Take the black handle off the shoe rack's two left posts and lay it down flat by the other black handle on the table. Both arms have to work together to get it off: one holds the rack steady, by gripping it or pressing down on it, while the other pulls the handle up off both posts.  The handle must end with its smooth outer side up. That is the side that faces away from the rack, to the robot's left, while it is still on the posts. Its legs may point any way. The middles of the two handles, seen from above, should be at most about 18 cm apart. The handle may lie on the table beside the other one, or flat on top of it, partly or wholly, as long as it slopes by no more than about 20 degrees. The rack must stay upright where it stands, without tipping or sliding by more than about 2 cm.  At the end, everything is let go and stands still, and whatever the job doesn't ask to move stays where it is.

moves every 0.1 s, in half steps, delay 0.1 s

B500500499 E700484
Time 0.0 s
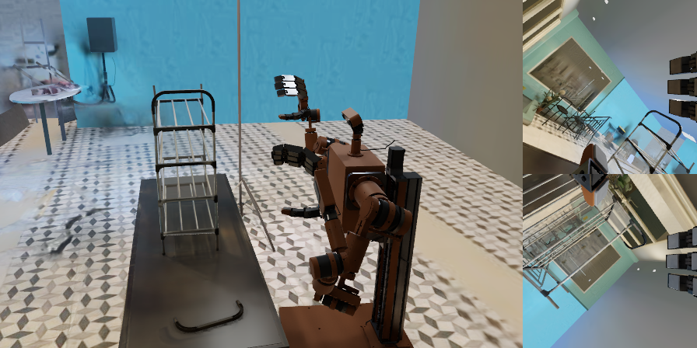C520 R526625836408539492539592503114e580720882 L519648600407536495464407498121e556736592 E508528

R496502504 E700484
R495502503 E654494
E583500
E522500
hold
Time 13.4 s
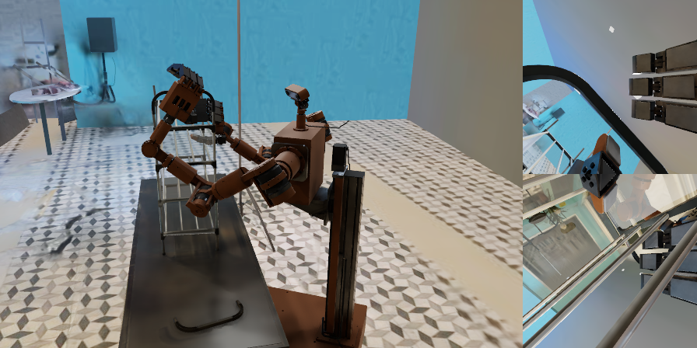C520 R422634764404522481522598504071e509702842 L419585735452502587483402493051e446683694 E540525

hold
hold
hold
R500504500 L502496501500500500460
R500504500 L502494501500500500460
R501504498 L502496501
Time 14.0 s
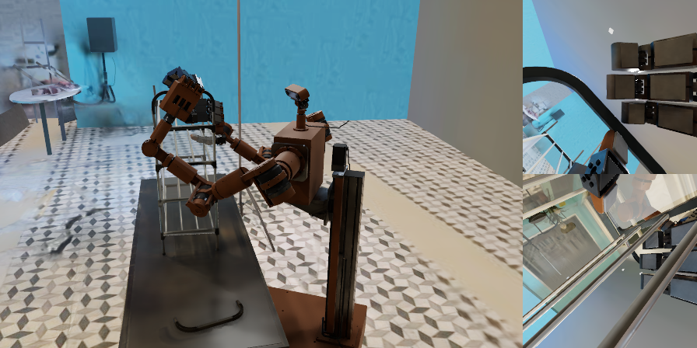C520 R422634764404522481521598504071e509702841 L418584735451502587482402493011e446683694 E540525

R501504498 L502496501
hold
hold
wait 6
L500494500
L500488500
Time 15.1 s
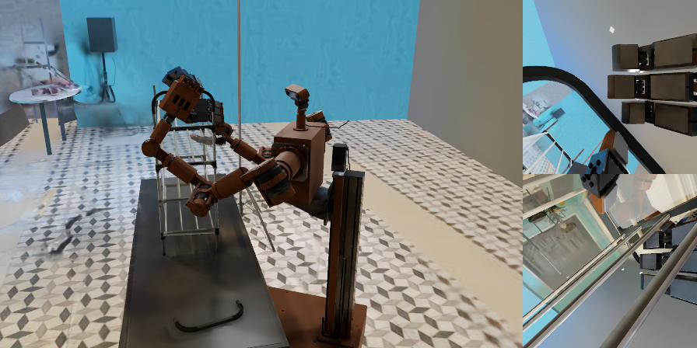C520 R422635764404521481521598504071e509702841 L419583735452503587482402493010e446682694 E540525

L500484500
L500482500
L500482500
L500482500
L500480500
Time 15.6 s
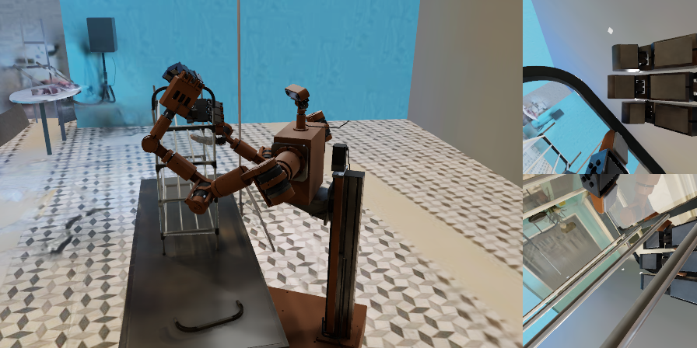C520 R422635764404521481521598504071e509702841 L419578735451502587483402492010e445679694 E540525

L500480500
L500474500
L500466500
L500474500
L500482500e491490490
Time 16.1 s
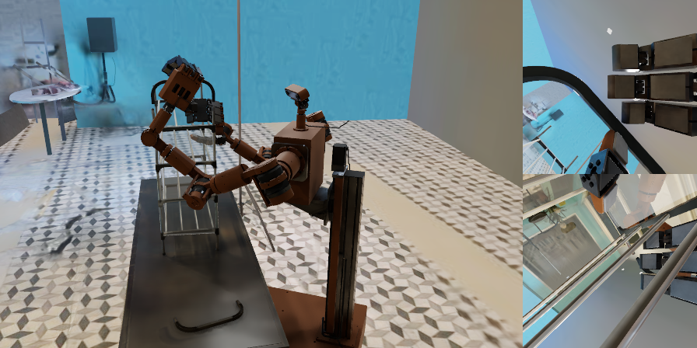C520 R422635764404521481521598504071e509702841 L419572735451502587483402492010e443675694 E540525

L500490500e493496491
hold
hold
hold
R503496499 L498500489
R503488499 L496500477
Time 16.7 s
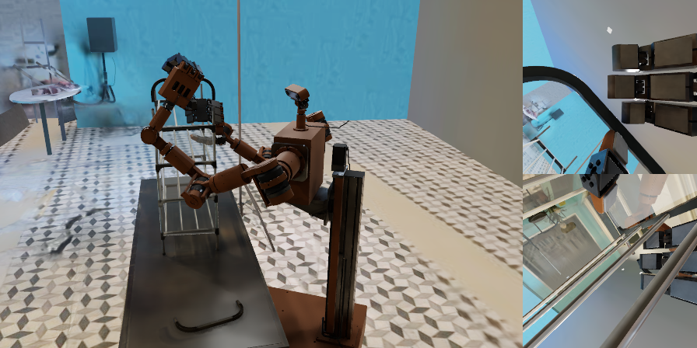C520 R422635764404522481522598504071e509702841 L419571735451502587483402493010e442675692 E540525

R506476500 L490500458501500496500
R512468502 L486502441
R536474514 L475520424498496493500
R555482523 L466538414497492492500
R565490531 L457564415494488489500
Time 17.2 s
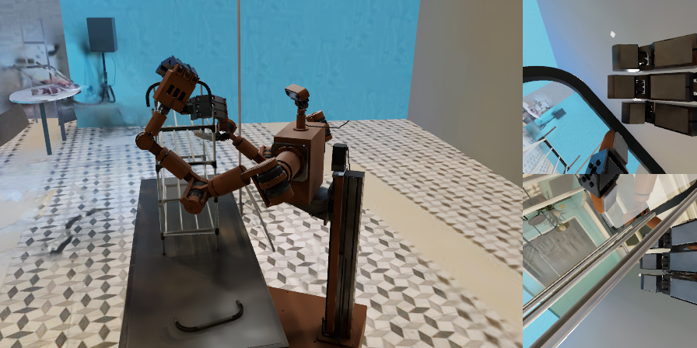C520 R431630765405523479523597505071e511704844 L414575718450506586478403494010e440680685 E540525

R567496536 L453584420492486486500e503556458
R570498542 L451602432489486485500e512560464
R566498545e538536519 L454610442486484486500
R562500550e538532519 L458616452484484485500
R558500554 L464620460485484484500
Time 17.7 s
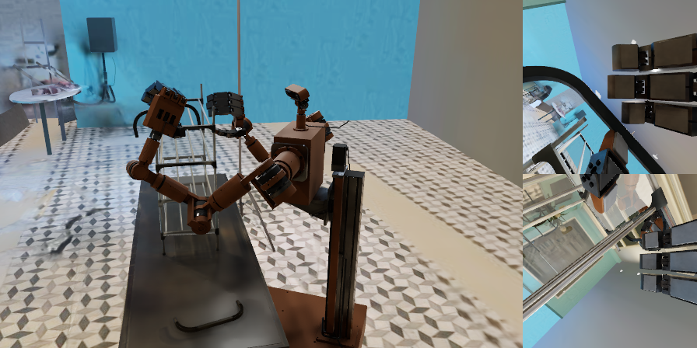C520 R449629776405523480523597505071e520713851 L402601700440522577466406500010e442696672 E540525

R550500553 L469622464482484485500
R543498555 L472626468480486484500e535558464
R531500548 L478630472479486483500e541556466
R520500542 L483630472479486483500
R513498528 L489628472478486485500
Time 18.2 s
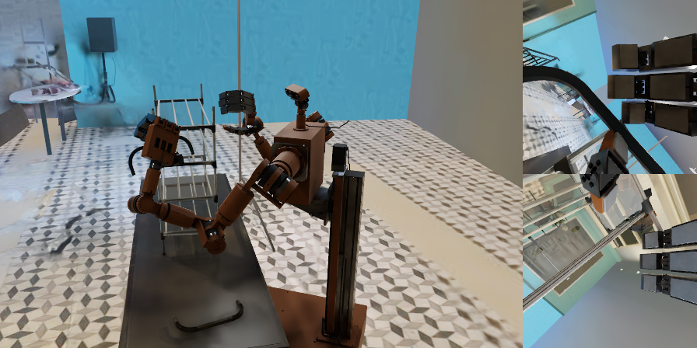C520 R459630789405523480523597505071e527718858 L395635692436544563452413511010e453712661 E540525

R506498519 L495628474478488485500
R503500510 L501630475477490483500
L506632472477490483500
L511628470476492484500
L518626470474492484500
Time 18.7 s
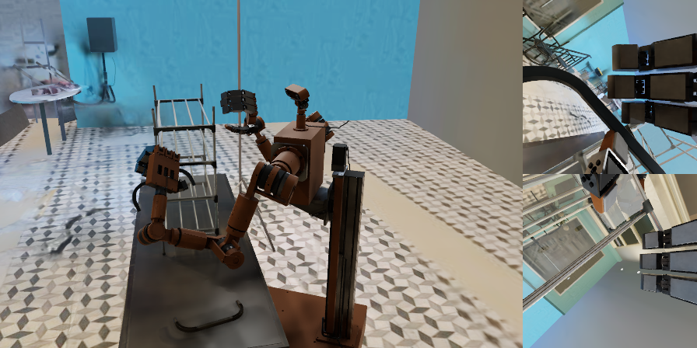C520 R460630791405523480523597505071e529718860 L396670685439565545438425523009e467725649 E540525

L525626469474494484500
L527626468474494484500
L534622466474494484500
L539622464474496484500
L547618462476498484500
